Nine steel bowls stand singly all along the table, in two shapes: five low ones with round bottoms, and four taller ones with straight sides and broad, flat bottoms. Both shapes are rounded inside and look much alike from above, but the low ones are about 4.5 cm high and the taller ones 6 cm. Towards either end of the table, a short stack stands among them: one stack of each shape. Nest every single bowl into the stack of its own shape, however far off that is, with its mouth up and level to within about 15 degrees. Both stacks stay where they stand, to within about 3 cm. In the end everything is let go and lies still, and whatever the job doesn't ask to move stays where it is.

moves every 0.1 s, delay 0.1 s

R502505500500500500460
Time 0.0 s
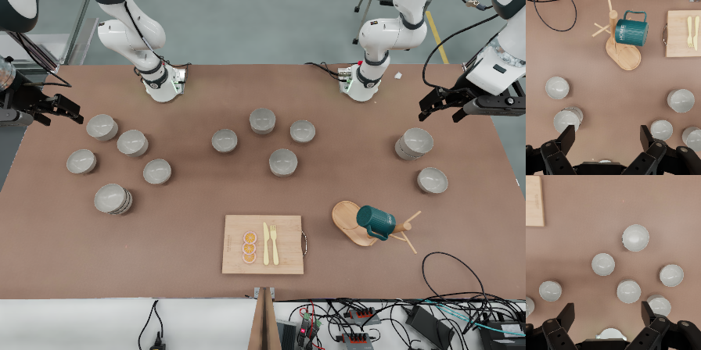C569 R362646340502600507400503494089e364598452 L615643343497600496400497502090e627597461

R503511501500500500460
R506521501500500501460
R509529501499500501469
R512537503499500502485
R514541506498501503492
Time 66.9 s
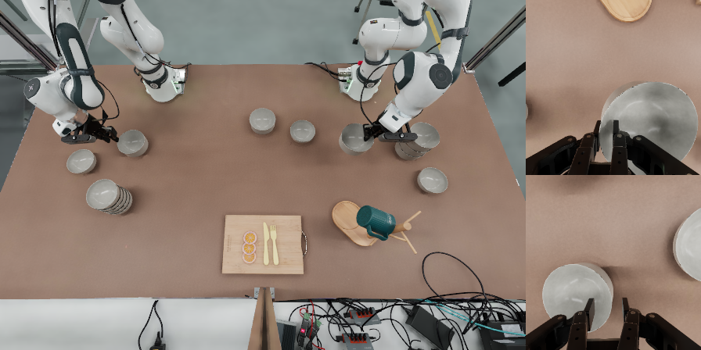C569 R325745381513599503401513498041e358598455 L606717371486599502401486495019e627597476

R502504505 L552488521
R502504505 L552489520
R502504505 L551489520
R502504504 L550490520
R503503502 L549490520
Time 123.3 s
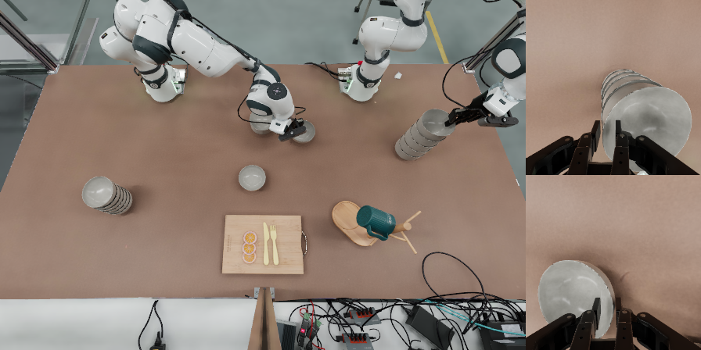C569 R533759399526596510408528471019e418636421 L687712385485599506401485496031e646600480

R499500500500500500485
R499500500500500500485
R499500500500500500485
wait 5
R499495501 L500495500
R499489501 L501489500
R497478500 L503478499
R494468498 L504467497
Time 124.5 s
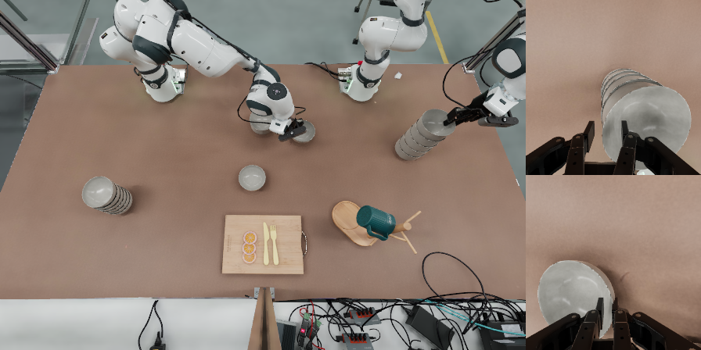C569 R533758399527596510408529472015e417636421 L687711385485599507401485496041e646600480

R483460494 L496459496
R472455491499501502490 L486455496
R459457489 L472459498
R452461489500502503490 L463464500
R447467491501502502490 L456473503497498500500
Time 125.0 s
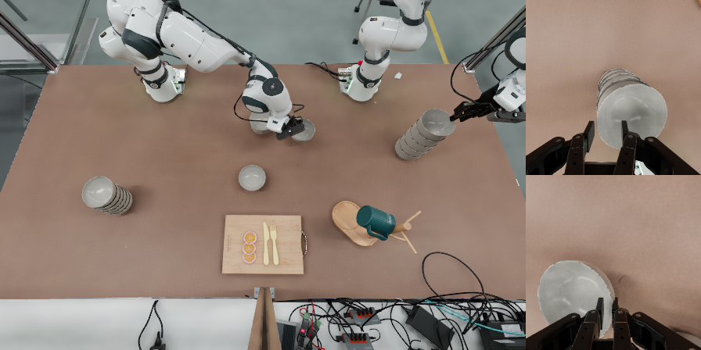C569 R530748394528596508409529471015e411630421 L683700383485599509401485497041e646600483

R446471492502502502490 L454479505497498500500
R446473492502502502490 L451487508497498500500
R448474491501503501490 L449492510497498501500
R449475491501503501490 L447496511497498501500
R450475491501503501490 L447497511497498502500
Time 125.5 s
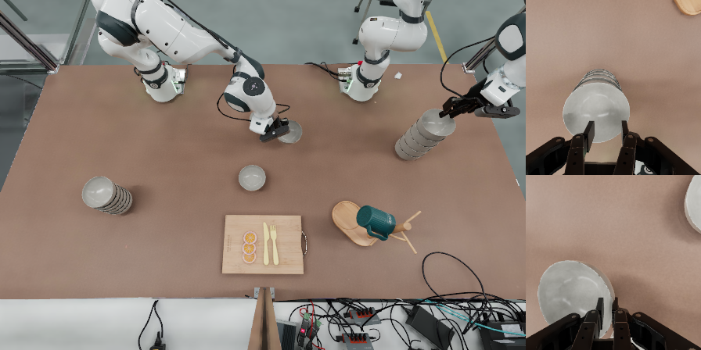C569 R513741387527596508408528472015e400620422 L667693383487599509401487497041e645601490

R450476491501503500490 L446499511496498502500
R451476490501503500490 L446500511496498502500
R451476490500503500490 L446502511496498501500
R451476489500504500490 L446504510496498501500
R451476490500504500490 L446505509495498501500
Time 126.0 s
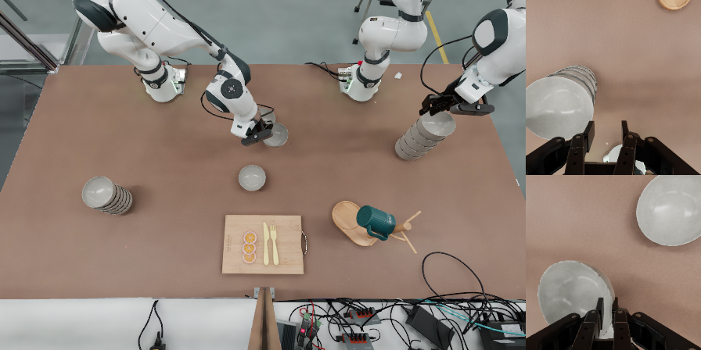C569 R496736381527596508408528473015e391612426 L649693385486599509401487497041e644603495

R451476490500504500490 L447506508495498502500
R451476490500504501490 L448508508495498502500
R451476490501504501490 L448508508495497502500
R452476490501503501490 L449509508495497501500
R453476490501503500490 L449510509495497501500
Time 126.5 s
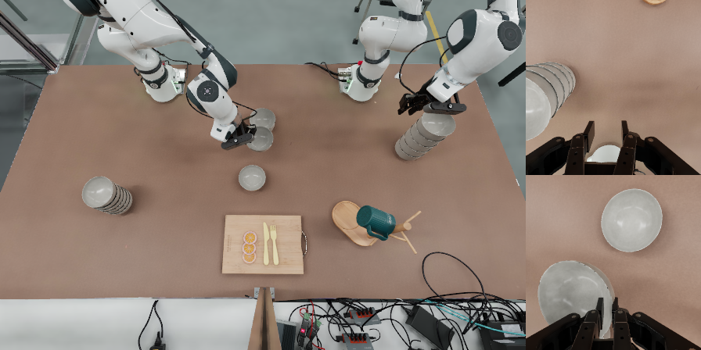C569 R480732373527596507407528475014e383607432 L631696388486599508401486498041e643604499

R454476490500504500490 L449510509495498501500
R454476491500504500490 L450511510495498502500
R454476491500504500490 L451511510495498502500
R454476491501504500490 L451511510495497502500
R454475489501504499490 L452512510495497502500
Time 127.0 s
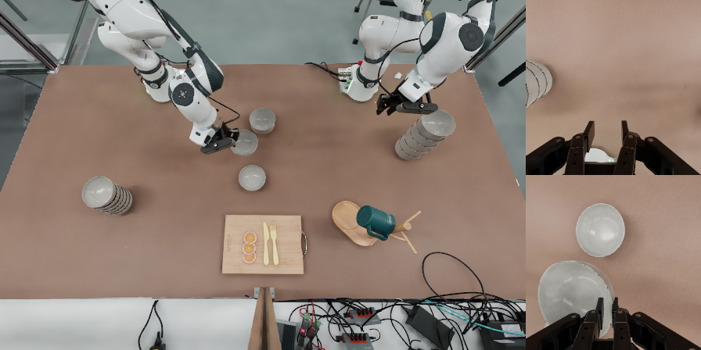C569 R463728367526596506406527477014e379603439 L613700390486599507401487498041e643604499

R454475488501504499490 L452512510496497501500
R455475488500504499490 L453513511496497501500
R456475489500504499490 L453514510496497501500
R458475489500504498490 L454515509496498502500
R458474490500504498490 L454517509497498502500
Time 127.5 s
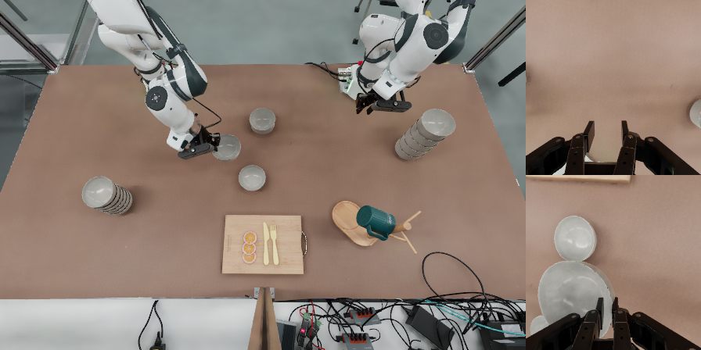C569 R446724359525597505406526480014e376600444 L595704394486599505401486498041e643604499

R458474489500504497490 L454518508498497501500
R459474489501504497490 L454520507498497501500
R460475489501504497490 L453521506498497500500
R461475489501504497490 L453522506
R462474488500503497490 L454523506
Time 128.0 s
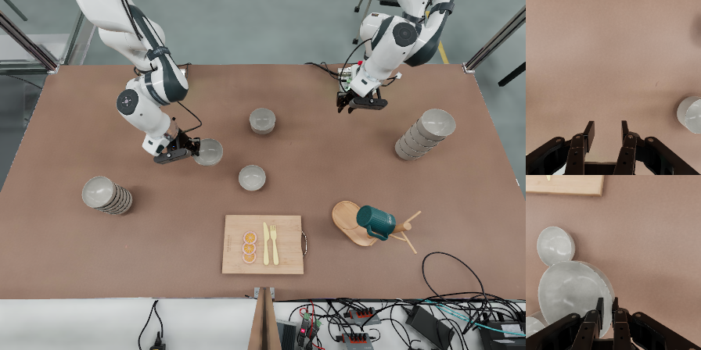C569 R428721352525597504405525482014e373599447 L578709398486599502401486499041e642603496

R463474488500503496490 L454523506
R464473487500503496490 L454522506
R464472486500503496490 L453521506
R465472485500503496490 L451520506
R464472484500503496490 L450519505
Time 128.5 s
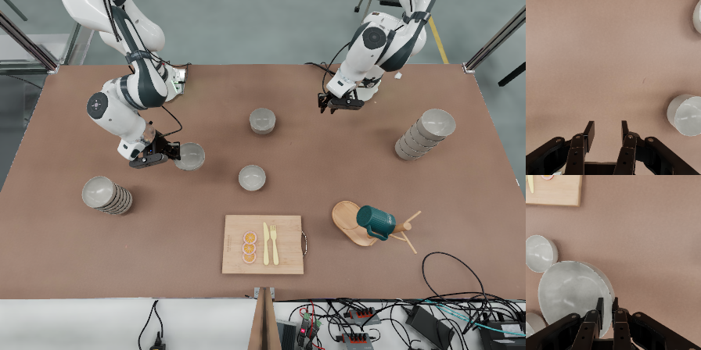C569 R411718346525597503404525485014e371599448 L563716403486599501401486499041e637600488

R464473483500503496490 L449519505499498501500
R463474483500503497490 L449520505
R463475482500503497490 L449521506
R463477482501502497490 L449521507500497502500
R462478481501502498490 L449521508501497502500
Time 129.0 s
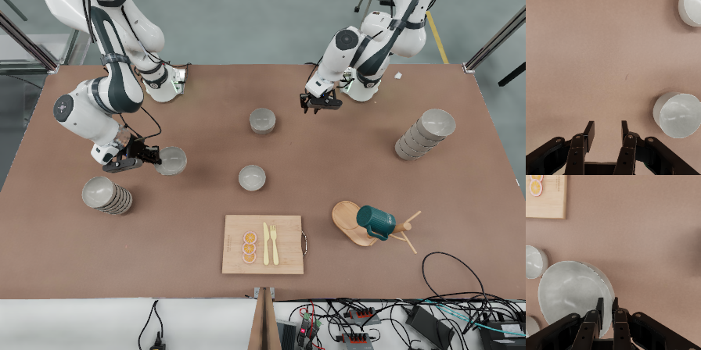C569 R395713340526597502404526488014e368599448 L547722407487599500401487499041e629598479

R461480479 L450521508501497502500
R460483477 L450522508
R460486476501501498490 L450523508
R460487475 L451524508
R459488475501501498490 L452525507
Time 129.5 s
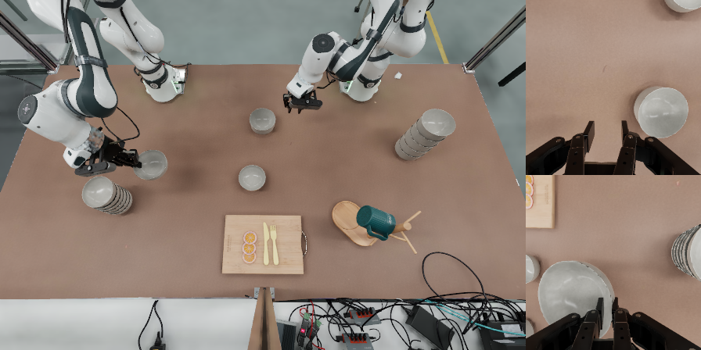C569 R379709334527596501404526490014e365599445 L530729412486599501401486498041e619598469

R459488475 L454527507
R458488475501501499490 L454528507498499501500
R458488475 L459529506
R458488475501501499490 L464530505
R458489475 L473527502
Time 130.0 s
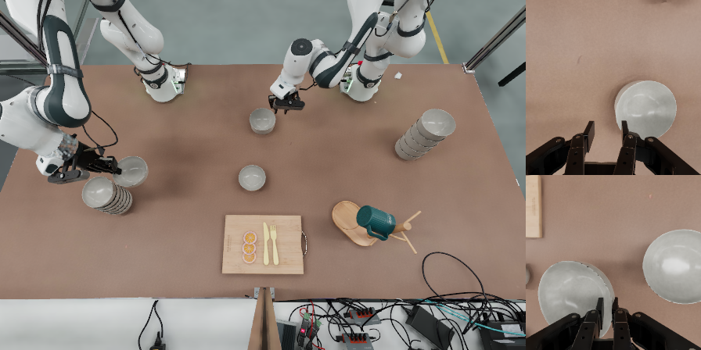C569 R363708327527596500404527492014e360601439 L516737417486599500401486498041e609600458

R458490474502501499490 L480524499
R458492474 L487516496
R458493474501501499490 L491509494
R457496474 L494504493
R457498474 L495501493
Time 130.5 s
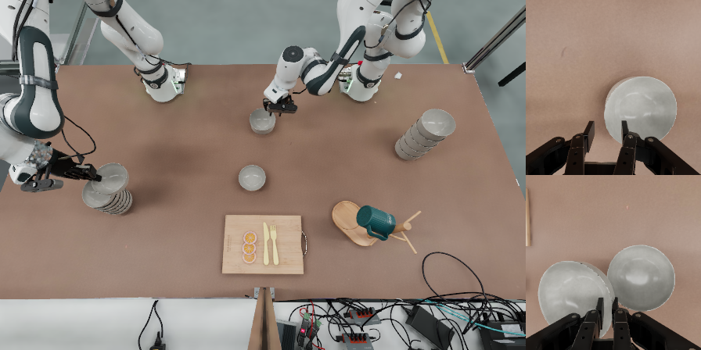C569 R346707320527596499404527494014e355605432 L511744419486599501401486498041e603603451

R460500476 L496501494
R465502478 L497501496
R471502480501500499490 L498501496
R478503484 L498502496
R484503487 L498502496
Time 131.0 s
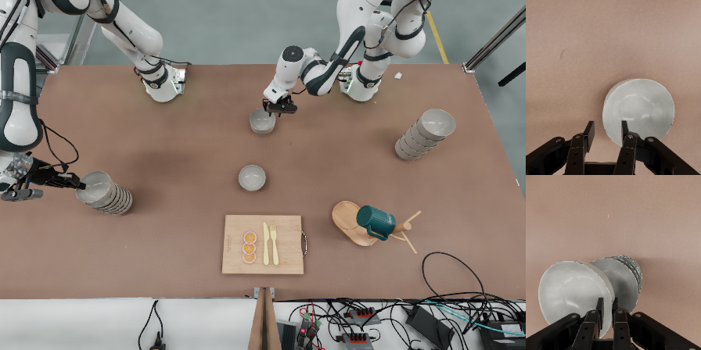C569 R332711313527596499404527495014e349610424 L511744418486599500401486497041e603603450

R488501489 L498502496
R491500491 L498502496
R493497492 L498502496
R494498493 L498502497
R495498494 L499502499
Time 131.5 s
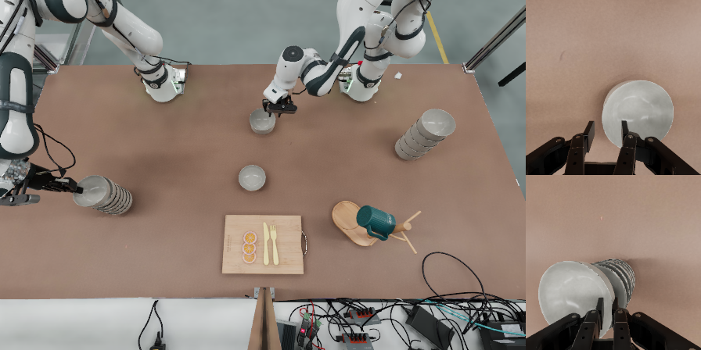C569 R328715311528596499404528495014e347613421 L510744417485599500401485497041e603603450

R496500494
R496500494
R497498494
R497495493
R497493493
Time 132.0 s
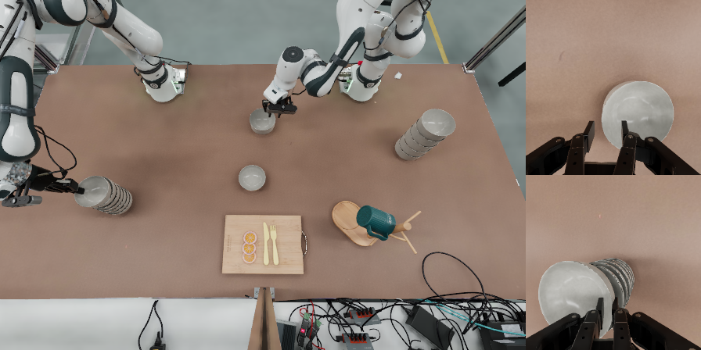C569 R328717312528596500404528495014e346614420 L510745417485599499401485497041e602603450

R497492492
R497492493
R497492493
R497493493
R497493493
R497493493
R497493493
R497493493
R498493494
R500495496
R502498499
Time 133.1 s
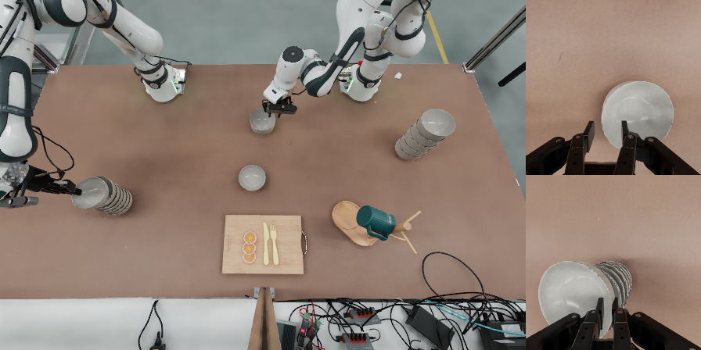C569 R326716310528596499404528495014e346614419 L510744417485599499401485497041e602603450

R503499501
R503500502
R503499502
R503499502
R503499502
R503499502
R502499501
R502499501
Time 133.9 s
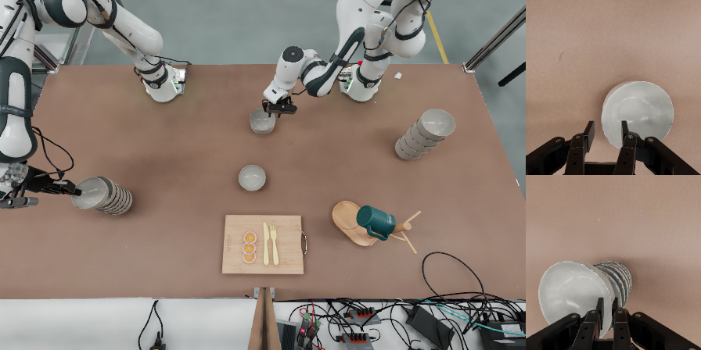C569 R327716310528596499404528495014e346614419 L510744417485599499401485497041e602603450

hold
hold
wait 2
R500499502501500499490 L499510500
R500499504502500499490 L497520501
R499503506 L497527502
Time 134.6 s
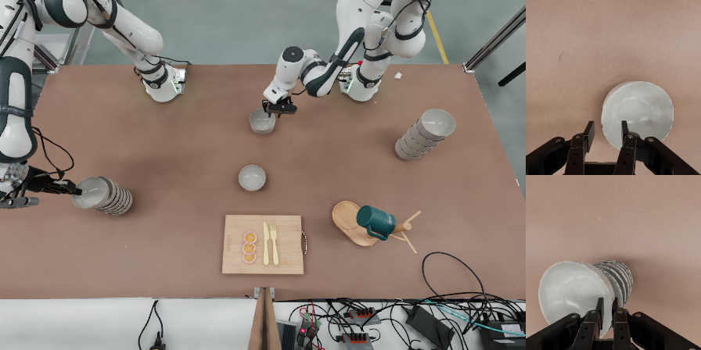C569 R327715310528596500404528495014e346614419 L510745417485599499401485497041e602604449

R499507507503500499490 L496531503
R499510505 L496529503
R499512503 L495524501
R499511501 L495516499
R499509500 L495510498
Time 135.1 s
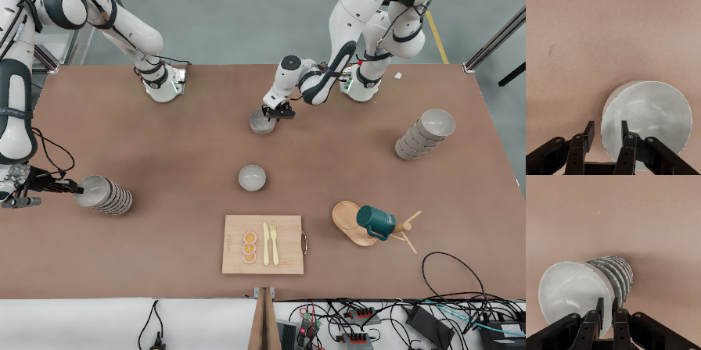C569 R327718312529596503404529496014e346615418 L510755418485599499401485497041e596608444

R499505500499500500527 L496504498500500500460
R499502499499500501527 L497500498500500500460
R499501498498500501527 L498498498500500500460
R499501498498500501517 L499498499500500500475
L499498499500500500481
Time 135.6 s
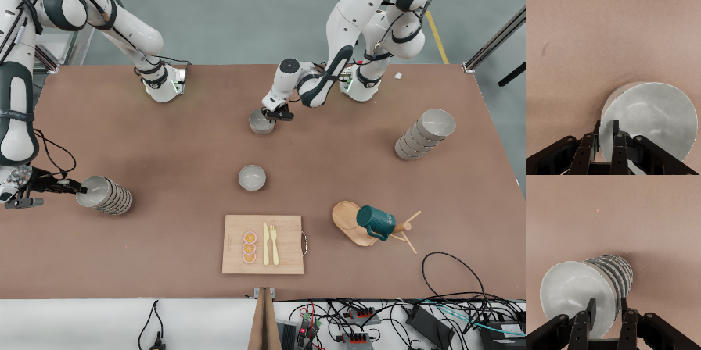C569 R327719312529596504405529496039e345616417 L509758418485599500401485497019e594609442

L499498499500500500481
L499498499500500500481
L499498499
L499498499
R501501502 L499498499
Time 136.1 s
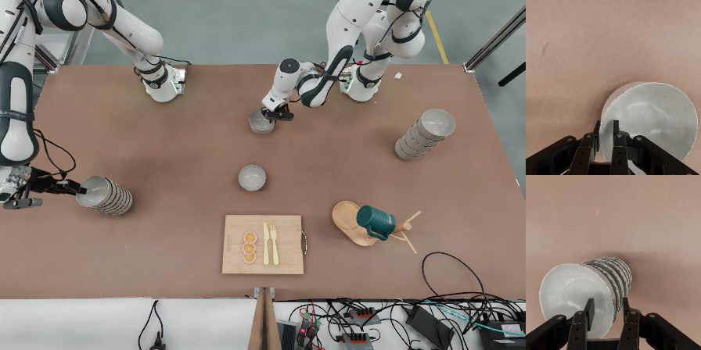C569 R326719311529596503404529495041e345616417 L509758418485599500401485497019e594609442

R502501503 L499498499
R502500503 L500498499
R500494502 L500493499
R498488502 L501488500
R495477502 L504477499
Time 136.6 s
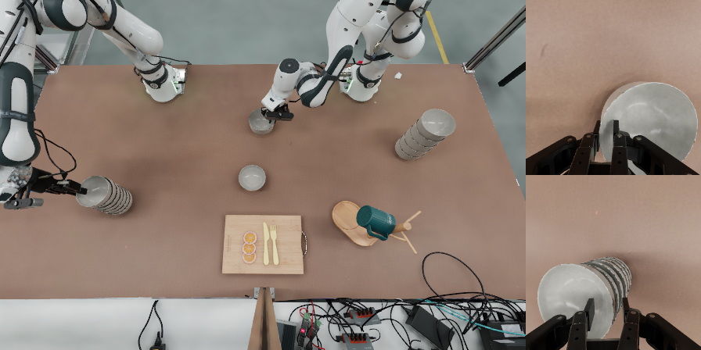C569 R326720311528596502404529495041e346615417 L508757417485599499401485497019e595609442

R492467502 L507467499
R499457505 L518458496
R507451508 L528452493
R522456512 L539453490
R534462514 L549457490
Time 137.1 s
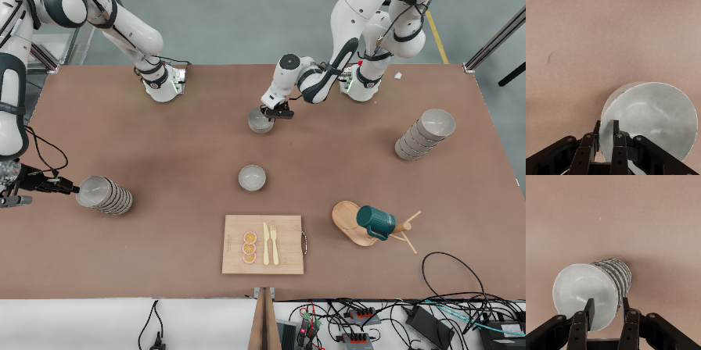C569 R326710311528596501404528494041e347614419 L508749415484599500401484496019e599606446

R545472515503502499500 L556464491
R552481518503502499500 L559468493
R554489520503502499500 L559471494
R553493521502503499500 L559472495
R552496520501503500500 L559473494
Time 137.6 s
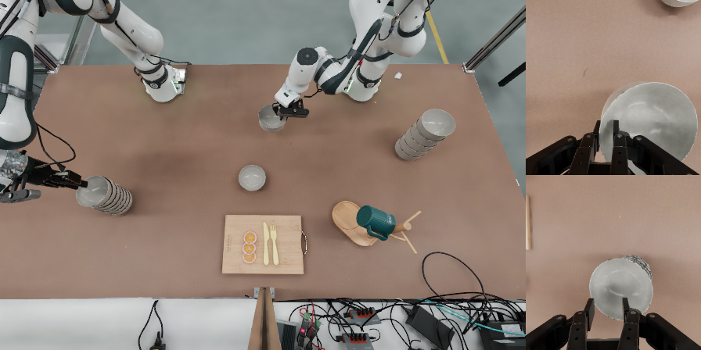C569 R341702313528596503404528492041e352609425 L522738409485599500401485497019e610600457

R551498519501504500500 L559474494
R552500518500504499500 L558474494
R551501518500504499500 L558474495
R551503517500504499500 L557475496
R551503517500504498500 L556475497501500501490
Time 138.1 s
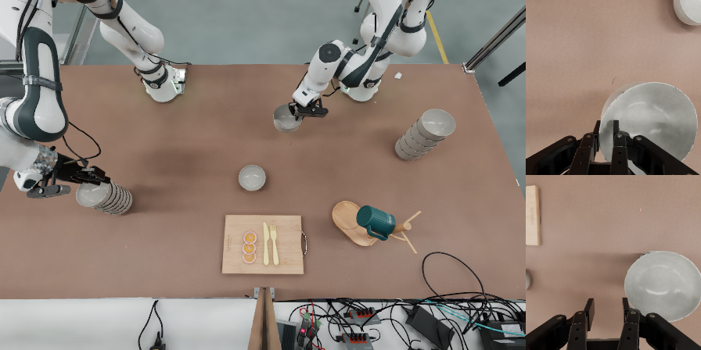C569 R359704317527596503404527492041e357606430 L539730404486599500401486497019e620597468

R552504517500504498500 L556476497
R552505517500505498500 L555476498
R552505517500505498500 L554477499
R552506516500505497500 L553477500
R552506516500505497500 L552477501
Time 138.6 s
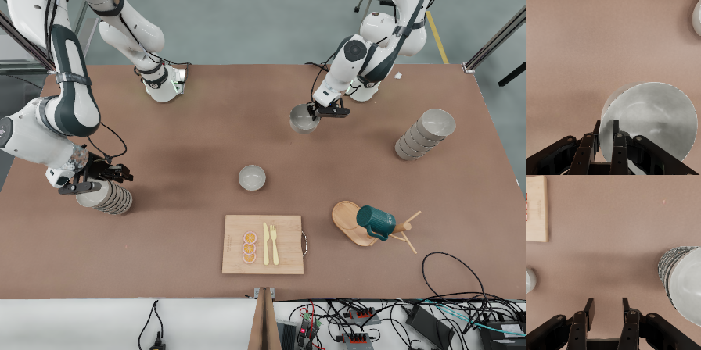C569 R376708321526597504404526492041e362604433 L556723399487599501401487496019e629598478

R551507516500505497500 L552478501
R551508516500505497500 L552478501
R551508516500505497500 L553479501
R550508516500505497500 L554480500
R550508516500505497500 L554480500499502501490
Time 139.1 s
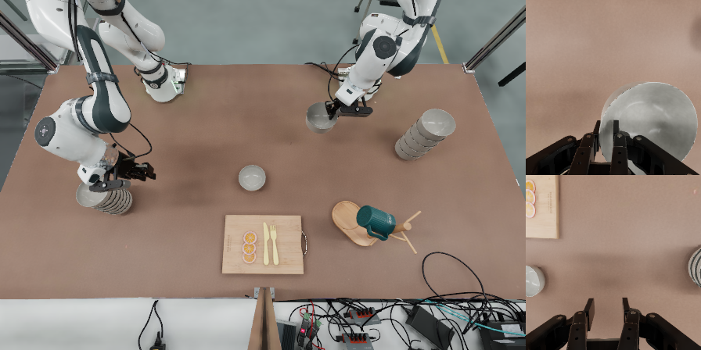C569 R394713325525597503404526492041e366603434 L573716395486599502401486495019e635600488

R549509516500505497500 L554481501
R549510515501505497500 L553481502
R549511515501505497500 L552482502
R549512513501505497500 L551482503
R550514512501504497500 L550482503500502501490
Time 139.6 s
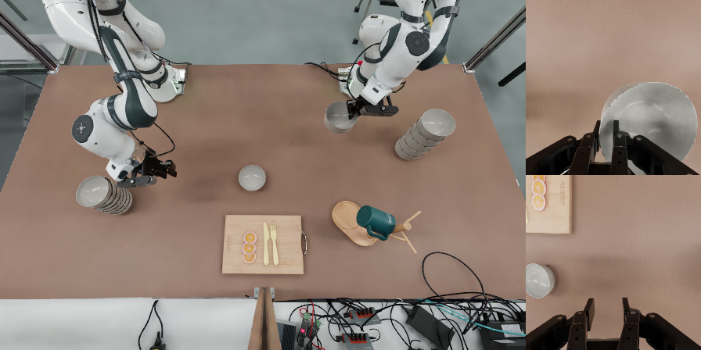C569 R411718329525597502404525492041e369603434 L591710392486599502401486495019e638602496

R550516511501504497500 L549481503
R550518509502504497500 L547480502
R549520508502505497500 L546478500500503501490
R549521508502505497500 L546478500499503501490
R548521507502504498500 L546478500499503501490
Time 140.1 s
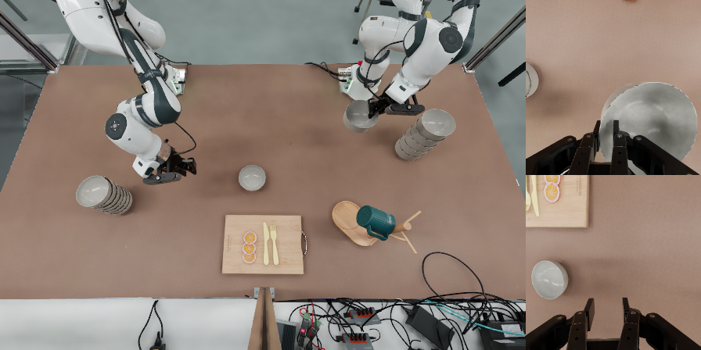C569 R428724334526596502404526492041e373605432 L608705390486599503401486494019e639604501

R548521508502504498500 L545479501500503501490
R547520507502504499500 L545479502500503502490
R547520505501504499500 L545480502500503502490
R547520504501503500500 L545480501500503502490
R547521503501503500500 L544481501500503501490
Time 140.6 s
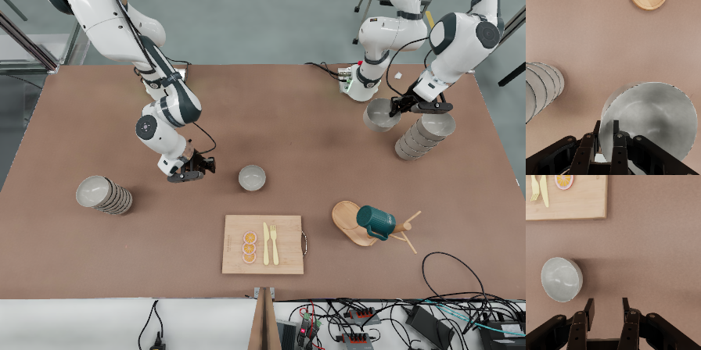C569 R444732338528596502404528493041e377608427 L626699387485599503401485494019e639605502

R548521502501503500500 L544482501500503501490
R548523501501503499500 L544483500500503501490
R547524501502503499500 L544485500501503501490
R541525500502503499500 L545486499501503501490
R535526498502504500500 L545488498502504501490
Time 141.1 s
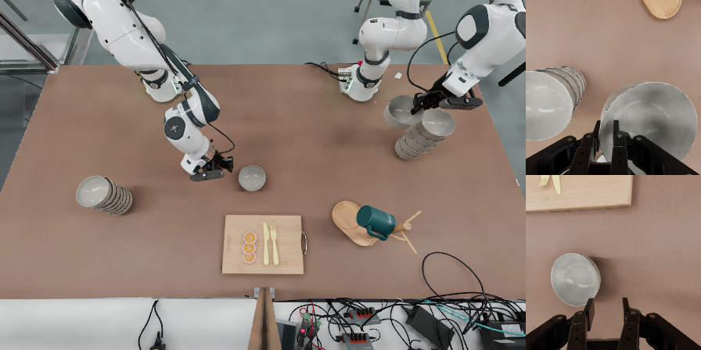C569 R460739342528596502404528493041e383612422 L643693387485599501401485493019e639605502

R526524495501504500500 L545490497503504501490
R518521494501504500500 L546491497503504500490
R510514493501503500500 L546493497503504500490
R505507492501503500500 L546494498503504500490
R503502492501504500500 L546497499503504501490
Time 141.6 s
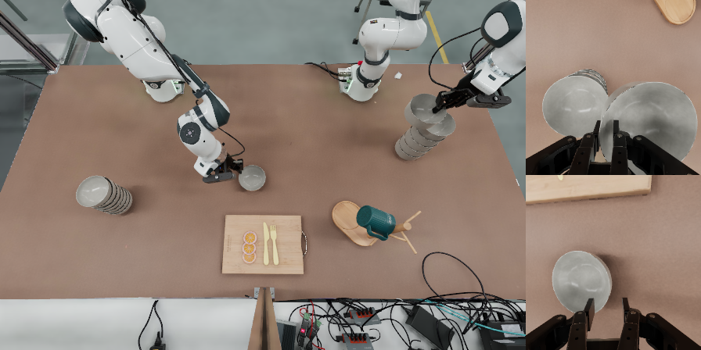C569 R468747344528596503404528493041e387617417 L661690385485599501401485493019e639603498

R502500493500503500500 L547499499502504501490
R502500494500503501500 L544503500502504501490
R502500495501503501500 L538505501502503501490
R502500495501503501500 L531506501502503501490
R502500495501504500500 L523509500502504501490
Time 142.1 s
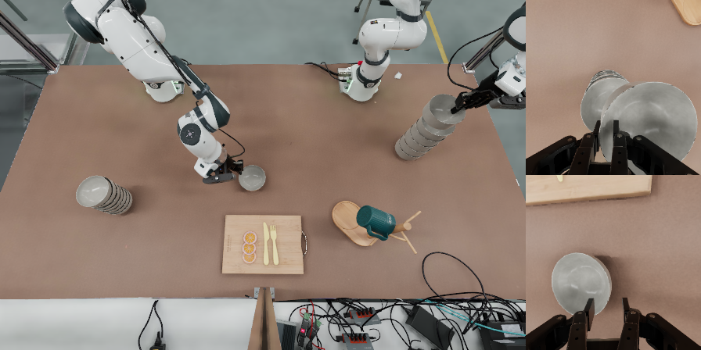C569 R468747343528596503404528493041e387618416 L678691385485599502401485493019e640601491

R502501496501504501500 L517510499501504500490
R502501496501503501500 L513511498500504500490
R502501496501503501500 L510510498500504500490
R502501496501503500500 L508507499499504501490
R502501496501503500500 L505507500499504501490
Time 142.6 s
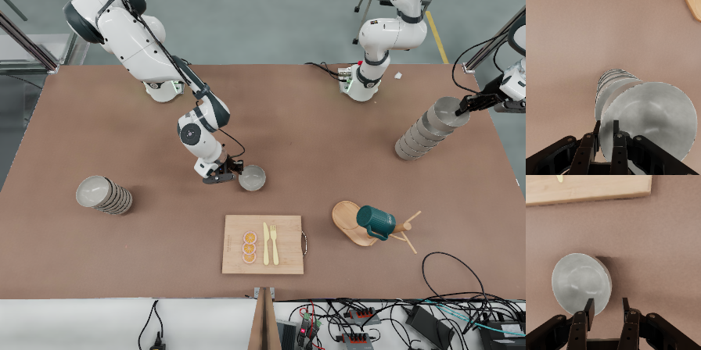C569 R468747343528596502404528493041e387618416 L684695386485599504401485493019e641600487

R502501496501503500500 L504507499499503501490
R502501496501503500500 L502509499499503501490
R502501496501503500500 L501509499499504501490
R502501496501503500500 L500508499499504501490
R502501497 L498506500499504501490
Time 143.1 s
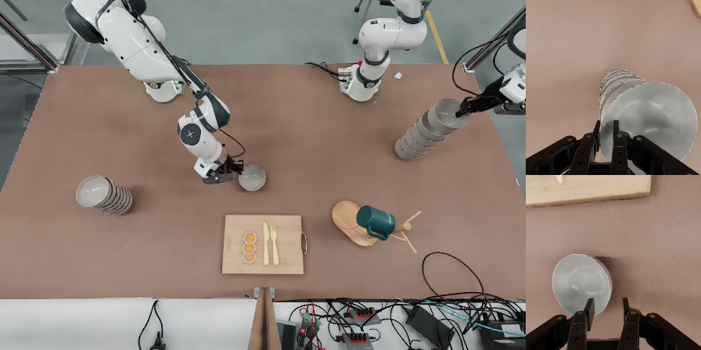C569 R469747342528596502404528494041e387618416 L686697386485599504401485493019e641600485

R501501498 L497504500499503501490
L497503500498503501490
L497502500498503501490
L497502500498503501490
L497502501499503501490
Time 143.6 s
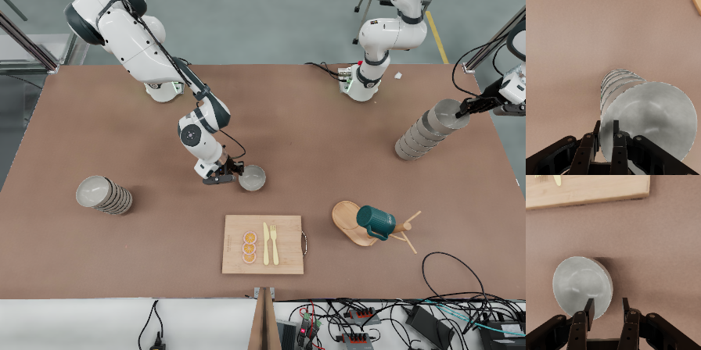C569 R469747342528596502404529496041e388618416 L686698385485599505401486493019e641599484

L497502501499503501490
L497502501499503501490
L497502501499503501490
L497503501499503501490
L497502501499503501490
L496502501
L496502500
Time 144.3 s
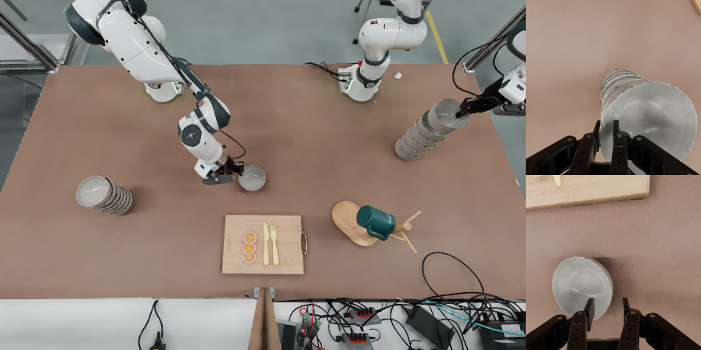C569 R469748342528596502404528496041e388619416 L687698386485599505401485495019e641599484

L496502500
L496502500
L496502500
L496502500
L496502500
L496501499
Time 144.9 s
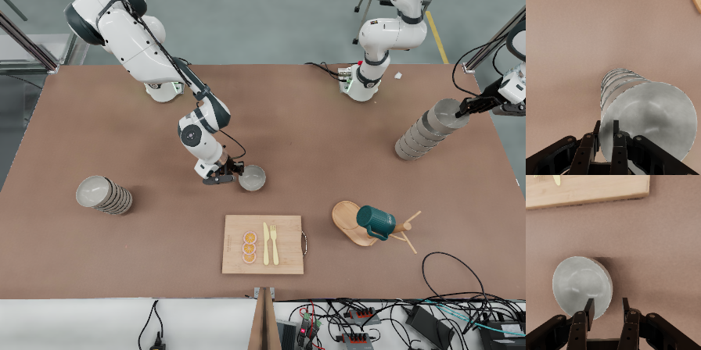C569 R469748342528596502404528496041e388619416 L686698386485599505401485496019e641599484

L496500499
L497499499
L497499499
L497499499
L497499499
R503509500 L497499499499500502490
R506516499 L497499499499500503490
R507517499 L497499499500499504490
R510519498 L497503499500499504490
